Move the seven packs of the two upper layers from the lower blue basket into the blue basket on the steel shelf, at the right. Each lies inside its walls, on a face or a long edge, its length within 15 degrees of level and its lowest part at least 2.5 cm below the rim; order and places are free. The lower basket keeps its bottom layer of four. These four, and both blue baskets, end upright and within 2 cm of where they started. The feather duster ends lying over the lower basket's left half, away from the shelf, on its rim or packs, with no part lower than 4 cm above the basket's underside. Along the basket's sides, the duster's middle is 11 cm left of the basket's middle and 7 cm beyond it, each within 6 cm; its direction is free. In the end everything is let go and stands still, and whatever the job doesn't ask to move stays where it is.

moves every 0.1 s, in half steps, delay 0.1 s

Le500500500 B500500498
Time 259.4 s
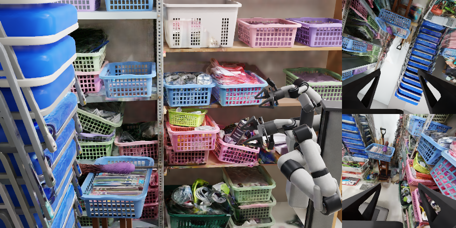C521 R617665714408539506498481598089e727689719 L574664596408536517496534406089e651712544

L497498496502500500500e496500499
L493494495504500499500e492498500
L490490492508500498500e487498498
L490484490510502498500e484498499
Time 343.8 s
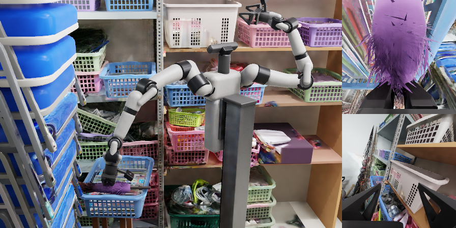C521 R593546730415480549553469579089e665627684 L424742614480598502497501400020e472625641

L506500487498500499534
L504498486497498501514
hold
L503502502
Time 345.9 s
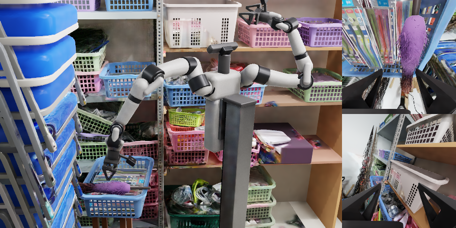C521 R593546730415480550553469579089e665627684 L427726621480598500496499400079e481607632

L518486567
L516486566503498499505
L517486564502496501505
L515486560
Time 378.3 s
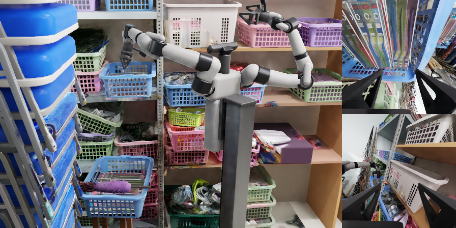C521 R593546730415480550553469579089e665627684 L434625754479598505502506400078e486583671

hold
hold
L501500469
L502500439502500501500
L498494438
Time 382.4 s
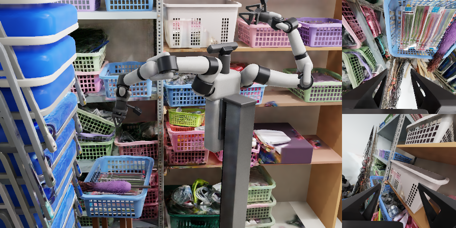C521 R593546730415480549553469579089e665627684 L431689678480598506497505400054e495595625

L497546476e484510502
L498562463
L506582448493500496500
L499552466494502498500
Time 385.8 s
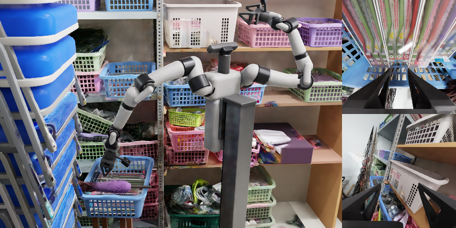C521 R593546730415480549553469579089e665627684 L413746657474596503493501400038e469625653

L456536497499500509500
L478544500499502504500
L481548499
L487546498
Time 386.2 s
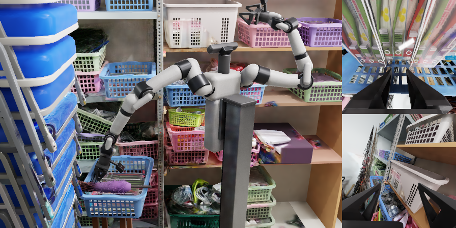C521 R593546730415480549553469579089e665627684 L404753658467594503494501400034e468636658

L500544500
L507530500498502496540
L508514498498500499540
L504502498498500499540
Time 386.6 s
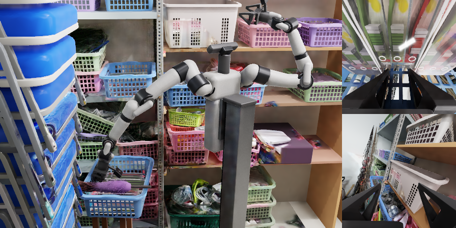C521 R593546730415480549553469579089e665627684 L403758658468595503493501400067e468644661

L501500496498500499521
L502500497498500499510
L503500495
L502500497
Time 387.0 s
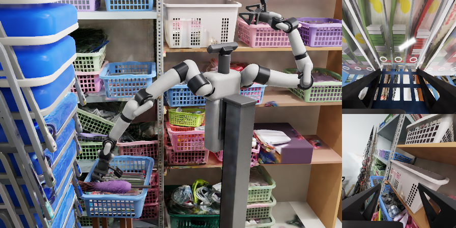C521 R593546730415480549553469579089e665627684 L403758658468595503493501400087e468643661

hold
hold
L519500496
L537502496
L549500495499500497495
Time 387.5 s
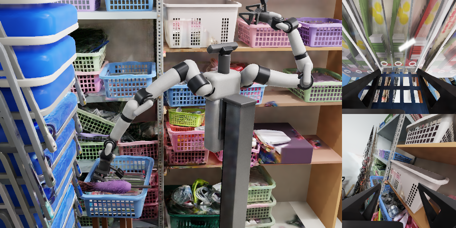C521 R593546730415480550553469579089e665627684 L409760658470595503492501400087e468641660

L549492495501500496495
L552492494499498494492
L552494494499498494495
L551496496500500493500
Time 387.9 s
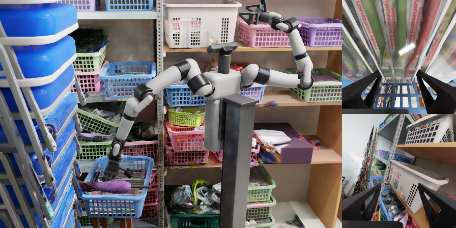C521 R593546730415480550553469579089e665627684 L421760657475597503492501400078e469635655

L548496496499498494500
L544496496501498496500e504478476
L544498498501500496500
L522498493498500499477
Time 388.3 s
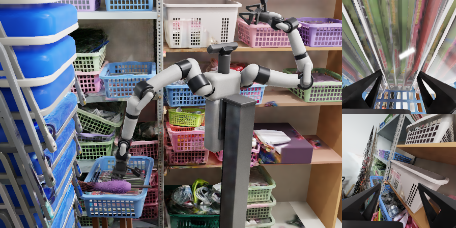C521 R593546730415480550553469579089e665627684 L431760657480598503493502400078e469631652

L506498494498500499477
L497498498499500502485
L498498496499500502485
L497498498499500502485
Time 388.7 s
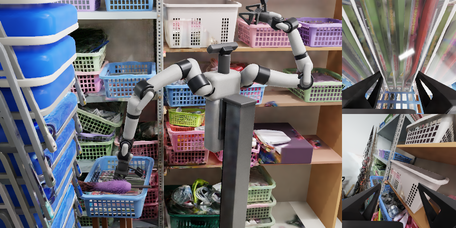C521 R593546730415480550553469579089e665627684 L433760657481598503493501400071e470628650

L495470497
L494440494
L486408496
L485394497
L489390502
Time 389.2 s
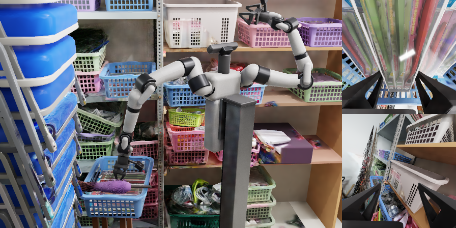C521 R593546730415480550553469579089e665627684 L433745655481598501493500400071e473618644

L491392503
L491410503
L492426502
L496460502
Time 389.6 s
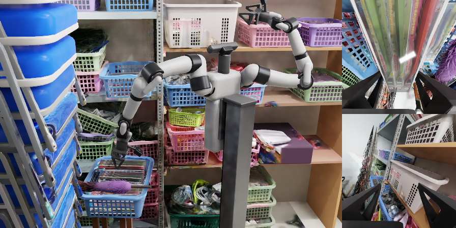C521 R593546730415480550553469579089e665627684 L432727656480598502493500400071e480606636

L497486501
hold
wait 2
L502464523503500499490
L502426540503498499490
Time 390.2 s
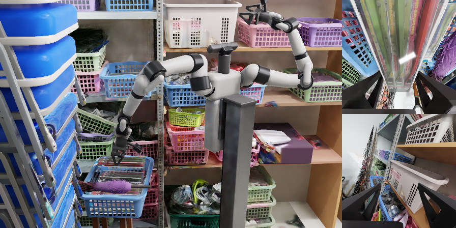C521 R593546730415480550553469579089e665627684 L433724656481598501493500400071e484602632

L497398555508496503490
L489388560509496504490
L496390560509496501490
L497390558508496503490
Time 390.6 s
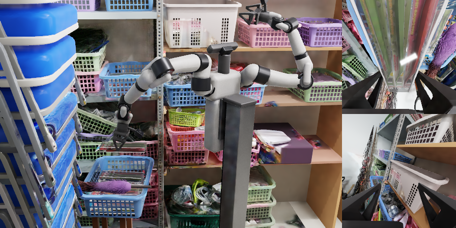C521 R593546730415480550553469579089e665627684 L433704667481598503494502400071e492598625

L497392558508496503490
L500392558509496501490
L500392558509496501490
L502392559506498502490
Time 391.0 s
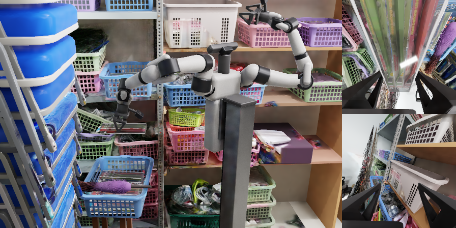C521 R593546730415480550553469579089e665627684 L434683678480598507497506400071e498596620

L502394559506498502490
L503394560507498500490
L504394558507498500490
L504392563507500500490
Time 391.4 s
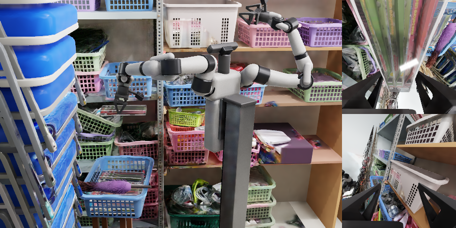C521 R593546730415480550553469579089e665627684 L434662689480598510500510400071e499594619

L503392560506498502490
L503392560506498502490
L500394560509498501490
L501394563509498501490
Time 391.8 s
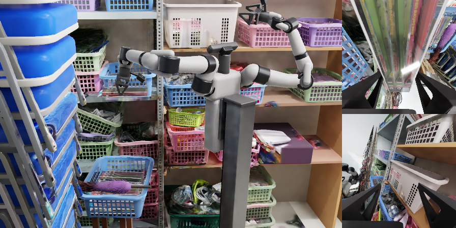C521 R593546730415480550553469579089e665627684 L435641700480597513500514401071e496591623

L502408576507496500490
L502418590509498501490
L502448590507500500490
L503470582507498500490
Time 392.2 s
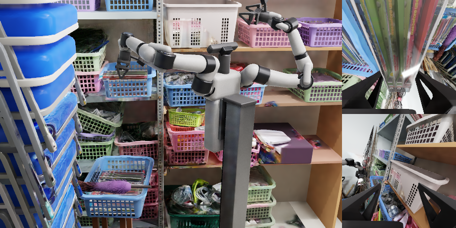C521 R593546730415480549553469579089e665627684 L435625716478596518502519402071e492588631

L500482575
L500488550
L502492554506500499490
L500498565507498500490
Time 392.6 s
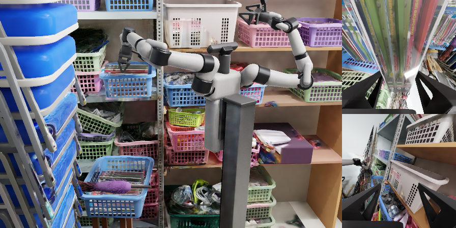C521 R593546730415480550553469579089e665627684 L435623727478596519503520402071e487587640

L497498580507498500490
L502498562506502499490
L498496557507500500490
L494494566509498501490
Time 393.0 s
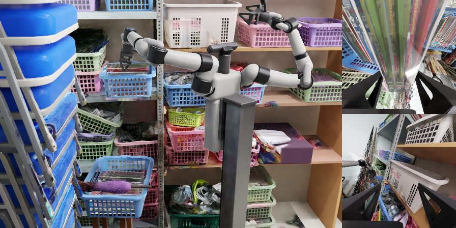C521 R593546730415480550553469579089e665627684 L435623739479595522504523403071e484586648

L497494580509498501490
L505500561
L502498559506500499490
L493494568507498500490
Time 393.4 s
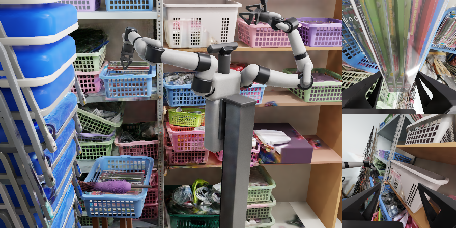C521 R593546730415480550553469579089e665627684 L435623751479595524504526403071e481587657

L495494579509498501490
L507502562507502500490
L503500560506500499490
L495494569507498500490
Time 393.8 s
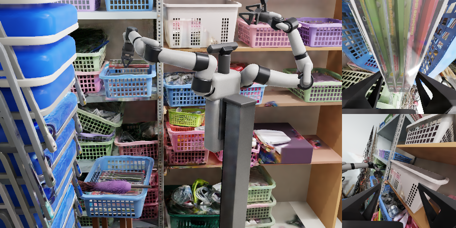C521 R593546730415480550553469579089e665627684 L435623764478594527505529404071e479588667

L497494577507498500490
L507502558e505502549
L505504557506500499490e508502549
L499496567509498501490
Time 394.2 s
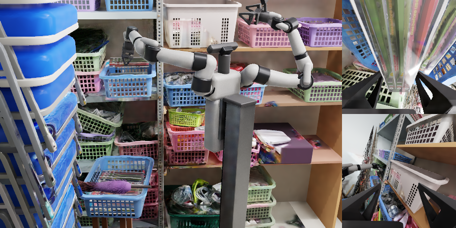C521 R593546730415480550553469579089e665627684 L434624775478593529506531405071e479590678

L502488580510500499490
L509498562506502499490
L509522554
L503536557498500499490
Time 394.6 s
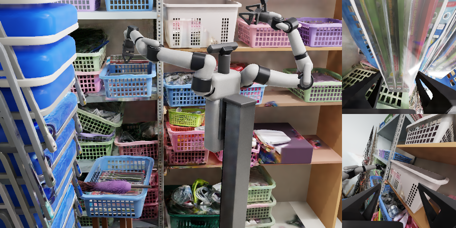C521 R593546730415480550553469579089e665627684 L433623787476591533506535407071e481592689

L502532547
L512544532495502497490
L505550518492502497490
L501552510491500499490
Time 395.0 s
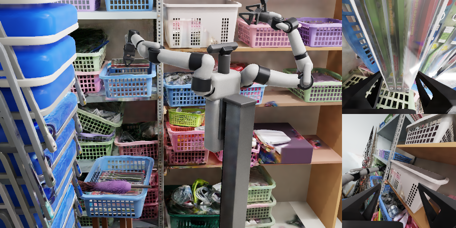C521 R593546730415480550553469579089e665627684 L433631794477593530507532406071e482596697

L500554507491500499490
L504532508494500498514
L504512505498500499509
L503498502501500498507
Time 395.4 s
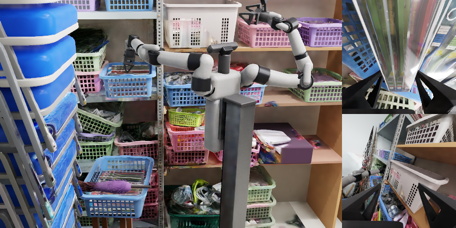C521 R593546730415480550553469579089e665627684 L433639795477594525507527404079e482599700

hold
hold
hold
L500466493507500500500
L501434484514500500500
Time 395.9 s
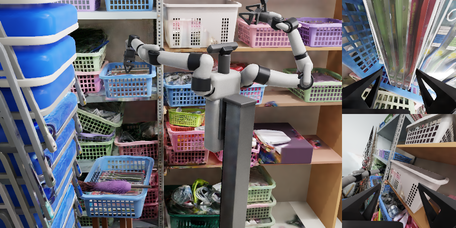C521 R593546730415480550553469579089e665627684 L434638795478594526507528404079e482598698

L496418478518498502500
L490426479517498504500
L493464488508498503500
L497490498
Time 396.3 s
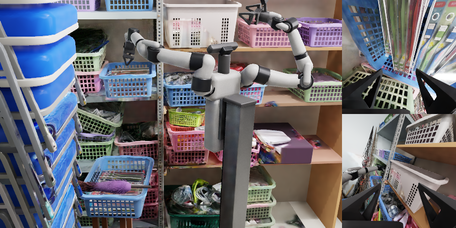C521 R593546730415480550553469579089e665627684 L433624791476591535507537407079e481594692

hold
L502504501
L502504501
L501504503
hold
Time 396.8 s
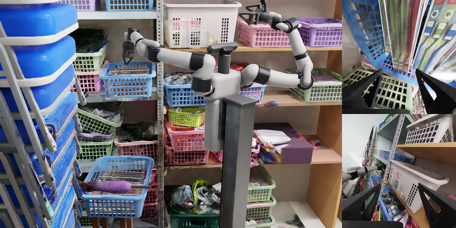C521 R593546730415480550553469579089e665627684 L433624791476591534507537407079e481593691

hold
L503500471498502499500
L504500440496502499500
L492494432
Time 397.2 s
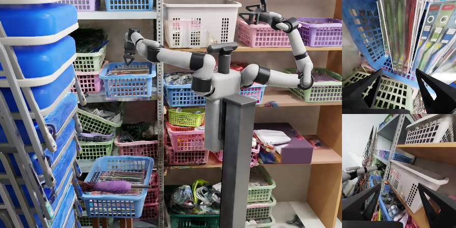C521 R593546730415480550553469579089e665627684 L436626787478592533504534406079e481592687

L484484430497496501500
L494492426496500499500
L499496422493500500500
L494494443
